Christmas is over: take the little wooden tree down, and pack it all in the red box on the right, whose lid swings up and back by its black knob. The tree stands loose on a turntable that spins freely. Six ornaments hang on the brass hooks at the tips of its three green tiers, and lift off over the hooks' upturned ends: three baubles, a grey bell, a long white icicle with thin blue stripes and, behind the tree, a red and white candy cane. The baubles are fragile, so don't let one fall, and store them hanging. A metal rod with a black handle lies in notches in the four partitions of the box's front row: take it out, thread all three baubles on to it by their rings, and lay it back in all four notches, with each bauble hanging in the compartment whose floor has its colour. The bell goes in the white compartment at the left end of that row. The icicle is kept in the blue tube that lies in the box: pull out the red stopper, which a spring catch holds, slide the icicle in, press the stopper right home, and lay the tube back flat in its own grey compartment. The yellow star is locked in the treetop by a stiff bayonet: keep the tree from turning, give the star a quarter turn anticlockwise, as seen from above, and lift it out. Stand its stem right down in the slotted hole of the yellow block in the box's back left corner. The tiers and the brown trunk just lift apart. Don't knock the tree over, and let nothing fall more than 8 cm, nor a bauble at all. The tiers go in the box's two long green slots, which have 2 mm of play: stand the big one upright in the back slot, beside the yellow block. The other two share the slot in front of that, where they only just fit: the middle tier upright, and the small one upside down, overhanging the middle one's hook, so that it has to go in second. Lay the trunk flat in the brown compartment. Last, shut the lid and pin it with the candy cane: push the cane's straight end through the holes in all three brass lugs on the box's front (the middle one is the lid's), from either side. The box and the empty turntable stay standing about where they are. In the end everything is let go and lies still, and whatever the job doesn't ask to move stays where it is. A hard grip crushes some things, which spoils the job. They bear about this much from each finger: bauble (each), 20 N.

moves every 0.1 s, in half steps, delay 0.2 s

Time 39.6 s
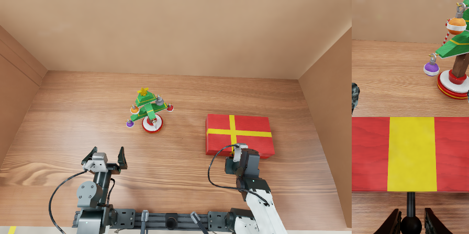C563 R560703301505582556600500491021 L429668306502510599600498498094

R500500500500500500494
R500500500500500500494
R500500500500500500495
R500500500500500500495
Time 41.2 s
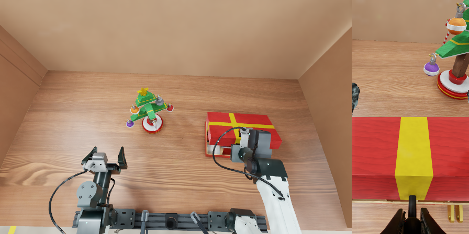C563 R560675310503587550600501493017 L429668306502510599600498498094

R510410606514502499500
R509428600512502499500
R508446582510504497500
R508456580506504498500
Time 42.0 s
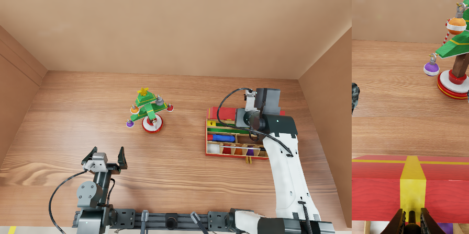C563 R562656337503583556600501493017 L429668306502510599600498498094

R506480580
R506486582
R507492586
R506494580
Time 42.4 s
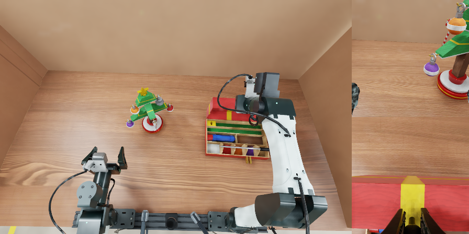C563 R563653348503583556600501493017 L429668306502510599600498498094

R506500580
R507506584
R506508580
R506512570
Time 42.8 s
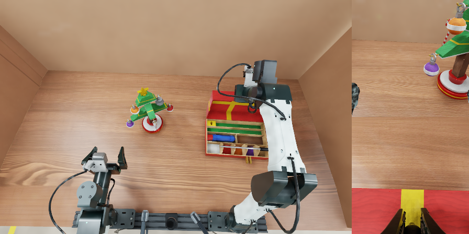C563 R564653360503583556600501493017 L429668306502510599600498498094

R505514560
R505514558
R505514552
R502512540
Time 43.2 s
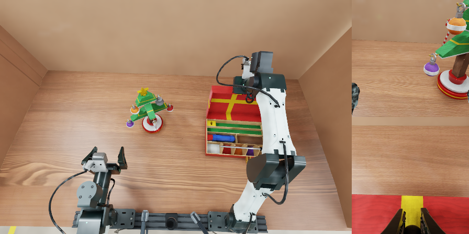C563 R564656370503582557600501493017 L429668306502510599600498498094

R502512534
R502512530
R502512528
R501514526
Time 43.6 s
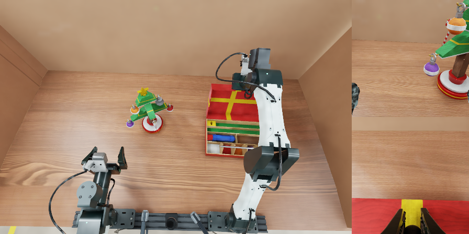C563 R565657374503582557600501493017 L429668306502510599600498498094

R501512522
R501512522
R501514524
R501510520
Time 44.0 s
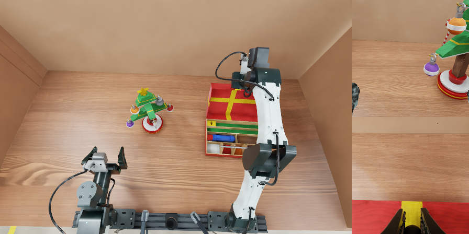C563 R565658377503582557600501493017 L429668306502510599600498498094

R501508514
R501506510
R501506510
R501506510
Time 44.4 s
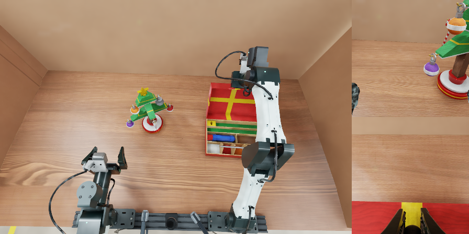C563 R565659378504582557600501493017 L429668306502510599600498498094

R501506510
R500506508
R500504506
R500504504
hold
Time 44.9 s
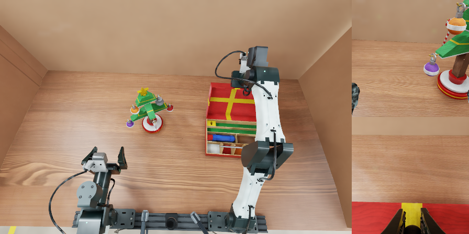C563 R565659379504582557600501493017 L429668306502510599600498498094

hold
hold
R500502500500502500509 L513514517494496498500
L526528535490492497500
R500502500500502500515 L531548546482486495500
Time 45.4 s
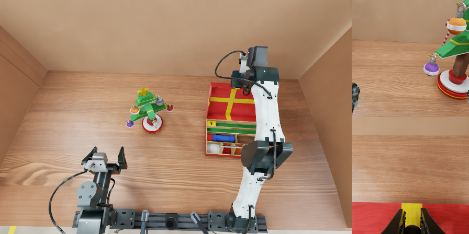C563 R565659379504582557600501493017 L430667307503509600600498497094

R500502500500500500515 L519560549476476493500
R499490484498502500509 L511560547480472497500
R498478468498504500500 L511546547488472499500
R498468454496506502500 L513528549494476498500
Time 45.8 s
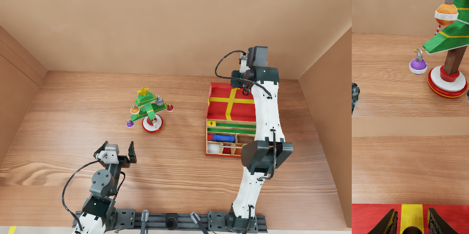C563 R565659379504582557600502491031 L438676315502521598600498499094

R497448444498508502500 L519520553496478498500
R515442411499526510505 L516510567502480498479
R535460376493544516505 L510512578502482498479
R547486373483560525500 L504508570504486498472
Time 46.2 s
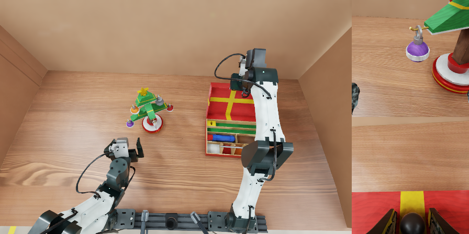C563 R565661373504586552599504486034 L442684322493527596600501507083

R556508389478572531500 L501500558506492498481
R569526400478580533500 L496490538506494496491
R570534396478582533500 L495488524506496498500
R572530390478584535500 L501484516506498498500
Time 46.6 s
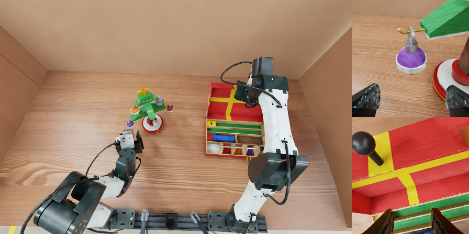C563 R570665355506593536589512455036 L442688331488528595599502512055

R570526388482582535500 L503486514506498498500
R566528388482582535500 L503484514506498498500
R560532387480580535500 L503486514506498498500
R558534391480578537500 L501488512
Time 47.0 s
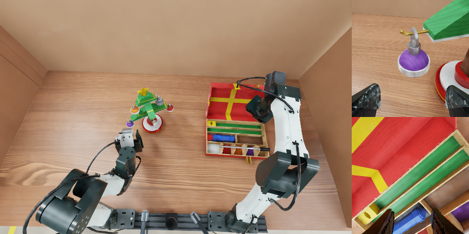C563 R583677338502598517558513420036 L442687331488528595599501512055

R556536391480578537500 L498494506
R551532399484572533500 L498496502
R545530407484566531500 L496498502
R530520428487552525500
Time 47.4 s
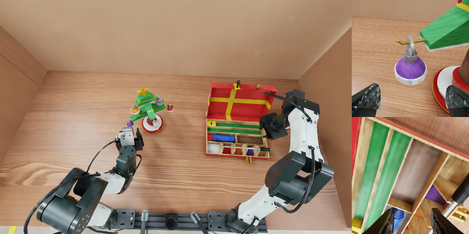C563 R594687321489599504518506402036 L443686332488526596599500512055

R521514445491542521500
R506510466495524514500
R495504478497512510500
R493502486498506508500
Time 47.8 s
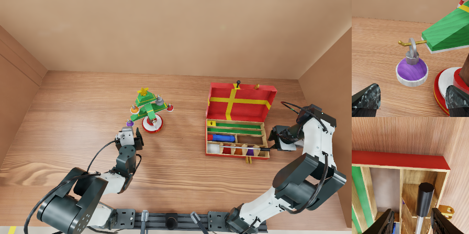C563 R600690312482598502494501400036 L443686333488526596599500513055

R493502486498504508500
R493502486498502508500
R493502484498502506500
R495502488
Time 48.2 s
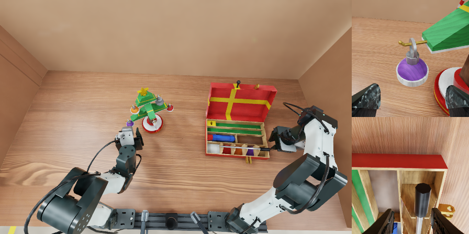C563 R600690312480598503492501400036 L442686333487526596599500513055

R498498492
R500494498
R500494498
R502494500
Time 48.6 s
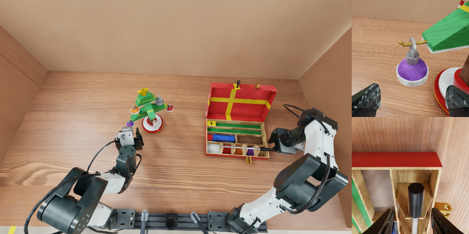C563 R599691310478597502490499400036 L442686333487526596599500513055

R502494500
R502494500
R500494500
R500494500
R500494500
R500494500
R500494500
R490518501502498498500 L495504526
R480544501502496498500 L491508553502500498500
R480554503500496500493 L493512558500502498493
R480550501498498502493 L501514548498506500492
R484530507 L507508526498508500500
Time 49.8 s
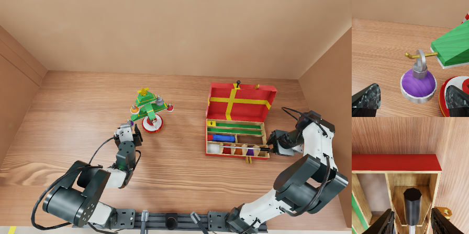C563 R598696309478598502490500400033 L440687340484525596599499517052

R486518507 L509506512498508502500
R491508511 L510504501498508502500
R491508511 L508504500498506502500
R492508508 L508502500
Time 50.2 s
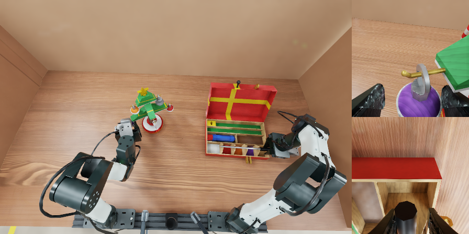C563 R597699309478598502491500400030 L440688343485525596599499516048

R494508504 L506502500
R498506502 L506502500
R498506500 L504502500
R500506500
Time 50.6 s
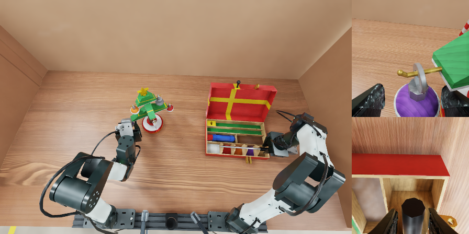C563 R596699310478598503492501400030 L440688343487525596599499514048

R500506500
R500506500
R500506500
hold
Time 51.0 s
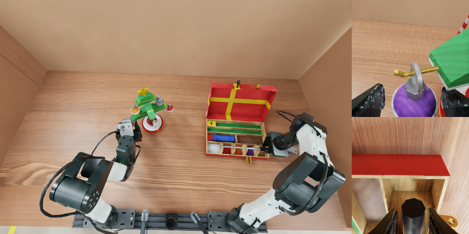C563 R596699310478597502491500400030 L441688343487525596599500513048

hold
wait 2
L500500498500500500495
L500500498500500500495
hold
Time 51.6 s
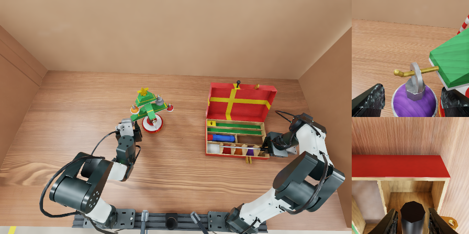C563 R596700310477597502491500400030 L441688343487525596599500513045

hold
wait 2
L500500500500500500495
L500502500500500500495
hold
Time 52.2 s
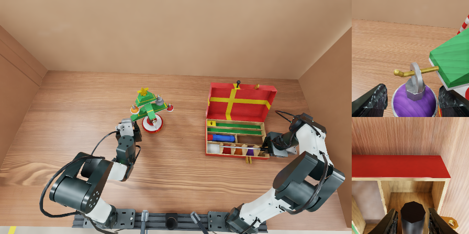C563 R596700310477597502491500400030 L441688343487525596599500513040

hold
hold
hold
L500502498500500500495
L500500498500500500495
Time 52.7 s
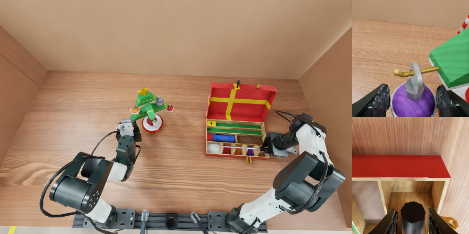C563 R596700310477597502491500400030 L441688343487525596599500513038

hold
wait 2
L500500498500500500509
hold
hold
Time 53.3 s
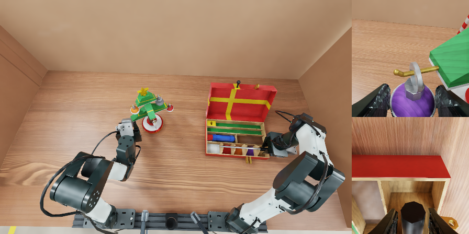C563 R596700310477597502491500400030 L441688343487525596599499513037

hold
R500498500500500500470
R500498500500500500470
R500498500500500500484
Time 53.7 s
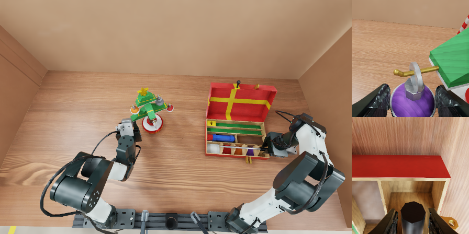C563 R596700310477597502491500400016 L441688343487525596599499513037

R500498500500498500484
R500498500500500500484
R500468500 L498492500
R500436500 L496484500
R504436506 L498482500
R506452508506500494490 L498482500
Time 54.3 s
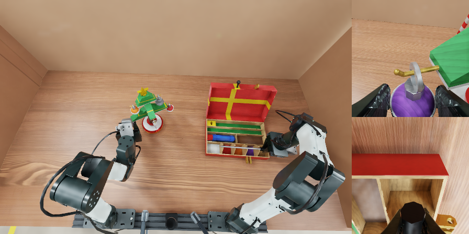C563 R595697309476597500492498400017 L440688343487526596599500513037

R456454508506502496490 L488484497
R406446509504504496490 L478484493
R368432509504508498490 L465482488
R358428506504514498490 L459478486
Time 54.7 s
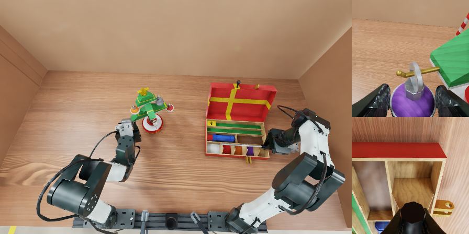C563 R590692312477597500494498400017 L439687342488526596599500513037

R362434502502520502490 L451480481
R362440500500522502490 L449482479
R382448496498522502490 L514486463500512500500
R401454493498522502490 L581486448500520500500
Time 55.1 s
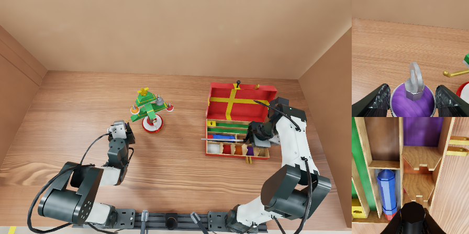C563 R566682315479598502494501400017 L431685338485526595599499516037

R434462494500520502490 L627482439502524500500
R452464499504518502490 L631480439504518498500
R474466499506514502490 L621480441504510496500
R488468499508512502490 L615480442504504496500
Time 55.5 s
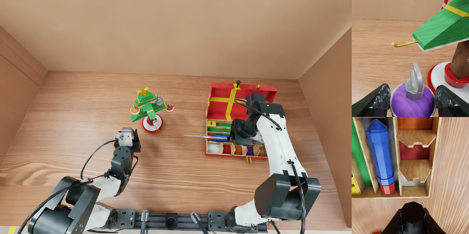C563 R552679315478598500488497401017 L451685328503528596600501496037

R498470500508508500490 L613474450506502494500
R500470498508506500490 L620462459509502489500
R500470500508504500490 L618456496509514489500
R500472498508502500490 L611466522506526492500
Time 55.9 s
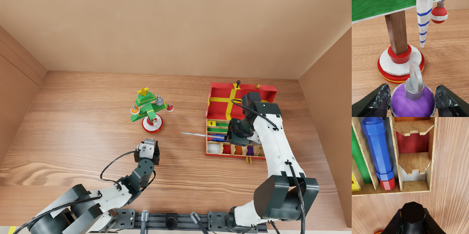C563 R550678315478598500485497401017 L474685317516529594599502483037

R500476500508502500490 L581476554504536496500
R500486500 L566480571504546498500
R500496500 L561486557502540502500
L576492530500534504500
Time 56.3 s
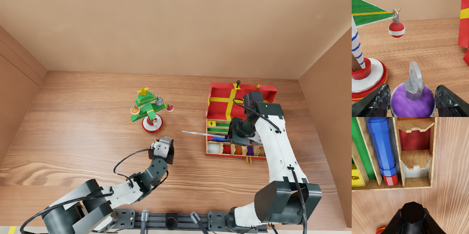C563 R550675315478598504484501401017 L486682323530526592595498470037

L581488510502524500500
L566488504502512500500
L544492502502506500500
L526490505
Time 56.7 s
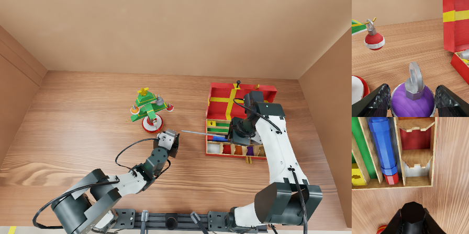C563 R550675315478598504483501401017 L495682326541527587591499458037

L515490509
L513488509
L513488509
L508492508
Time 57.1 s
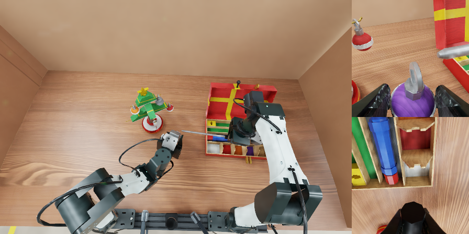C563 R550675315478598504483501401017 L498681325542527586590499456037

L502498506
hold
hold
hold
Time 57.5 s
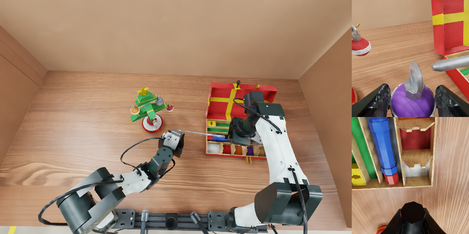C563 R550675315478598504483501401017 L499681326542526587590499456037

hold
L506500502
L512500501
L516500501
L514500501
L508500502
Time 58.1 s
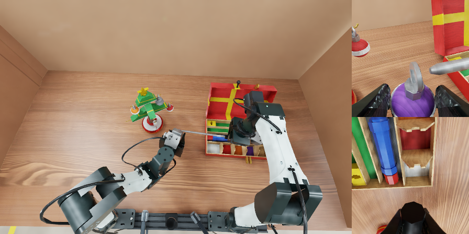C563 R550675315478598504483501401017 L500680327542526587590500457037

hold
hold
hold
L504500498
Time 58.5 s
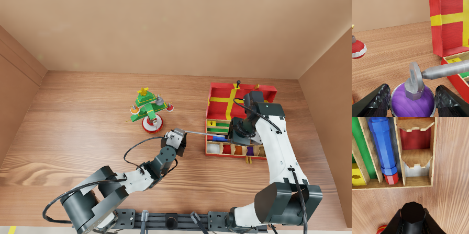C563 R550675315478598504483501401017 L501680327542526587590500457037

L508500498
L512500497
L512500497
L514498497
L514498499
L514498499
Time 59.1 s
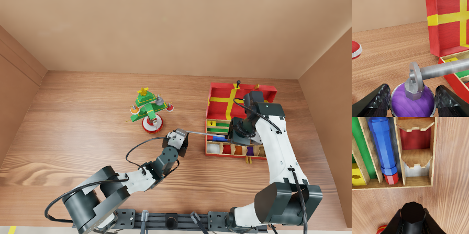C563 R550675315478598504483501401017 L504680326542526587590501456037

L512500499
L506500498
L502500500
hold
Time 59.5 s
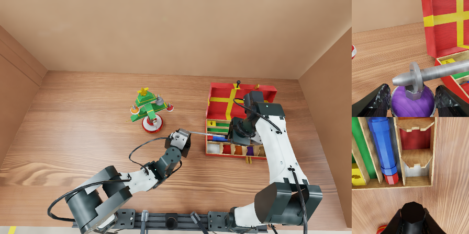C563 R550675315478598504483501401017 L506680326542526587590501456037

hold
L516500497
L534500494
L546500492
